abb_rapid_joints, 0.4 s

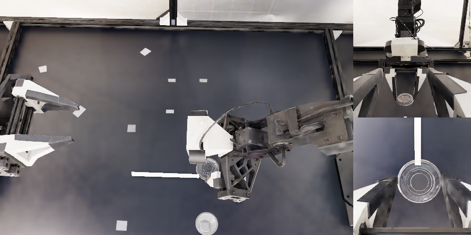R joints -1 0 42 0 23 0, 6 -89 65, 0 42 -91, 100 -1 -1, 45. L joints 0 -32 73 1 -46 -1, 3 135 264, 0 -100 8, -100 0 0, 47. Camera -196 -31 697, 44 1 -90, 3 -100 0
T_ROB_R: MoveAbsJ [-1.0,0.5,41.6,0.0,23.3,0.5], vmax, fine, tool0;
T_ROB_R: g_MoveTo 45.2;
T_ROB_L: MoveAbsJ [0.2,-32.1,73.0,0.7,-45.5,-0.5], vmax, fine, tool0;
T_ROB_L: g_MoveTo 47.0;

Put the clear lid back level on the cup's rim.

T_ROB_R: MoveAbsJ [7.9,0.3,40.1,0.0,24.2,0.2], vmax, fine, tool0;
T_ROB_R: g_MoveTo 34.2;
T_ROB_L: g_MoveTo 47.9;
